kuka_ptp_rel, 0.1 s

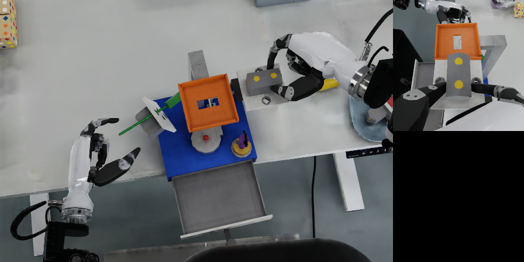R joints 54 -43 47 100 -61 24 -35, 432 -102 325, -12 74 -67, 99 15 -2, 27, tips -15 120 192, -16 175 201, -26 128 150, -48 134 144, -69 139 137. L joints 9 10 -62 -90 88 24 -2, 401 156 149, 54 -83 10, 84 55 0, 65, tips 57 113 194, 59 198 201, 60 135 146, 80 139 136, 101 145 128. Camera 95 35 1181, 29 -1 -96, -5 -100 0

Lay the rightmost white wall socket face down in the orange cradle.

R: PTP_REL {A1 0.63, A2 0.79, A3 -0.17, A4 0.26, A5 0.08, A6 -0.42, A7 -1.18}
R: GRIP(10.2)
L: GRIP(69.3)
